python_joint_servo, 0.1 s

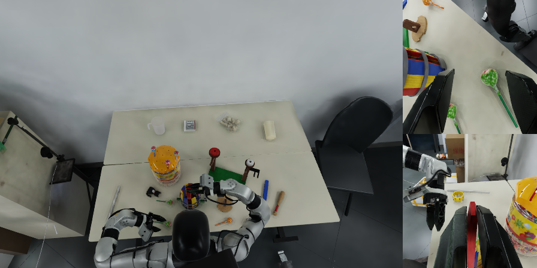R joints -63 -55 7 -26 84 54 30, 229 21 277, 7 98 -18, 100 -7 -2, 7. L joints 6 87 -3 -2 -14 -69 -56, 140 155 84, -7 -78 -63, -58 54 -61, 48. Camera -106 -13 1159, 57 -3 -82, -5 -100 0
right.servo_j([-1.102, -0.956, 0.126, -0.449, 1.469, 0.936, 0.523])
right.gripper.move(0.007)
left.servo_j([0.096, 1.523, -0.056, -0.032, -0.248, -1.201, -0.978])
left.gripper.move(0.048)

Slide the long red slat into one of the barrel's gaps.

right.servo_j([-1.101, -0.957, 0.125, -0.452, 1.469, 0.936, 0.521])
right.gripper.move(0.000)
left.servo_j([0.032, 1.586, -0.210, -0.028, -0.392, -1.054, -1.043])
